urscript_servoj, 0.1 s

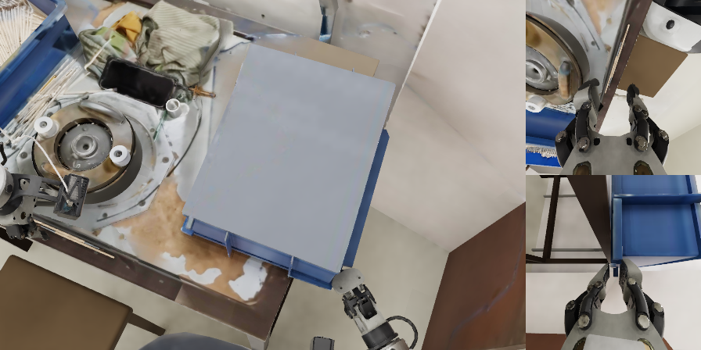R joints -75 -59 43 -67 -148 36 -23, 409 -72 8, 61 79 0, 0 0 100, 16. L joints -78 -25 114 -108 40 -36 -10, 275 454 117, 5 -16 -99, -95 -31 0, 45. Camera 180 -4 996, 34 14 -93, 38 -92 0
servoj([-1.3054, -1.0212, 0.7571, -1.1710, -2.5789, 0.6277, -0.4005]) # right
rq_move(220) # right
servoj([-1.3699, -0.4401, 1.9982, -1.8870, 0.7059, -0.6252, -0.1738]) # left
rq_move(160) # left

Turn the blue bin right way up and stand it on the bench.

servoj([-1.3062, -1.0221, 0.7595, -1.1707, -2.5793, 0.6267, -0.4030]) # right
rq_move(255) # right
servoj([-1.3935, -0.4651, 2.0203, -1.9039, 0.6653, -0.6150, -0.1810]) # left
rq_move(159) # left
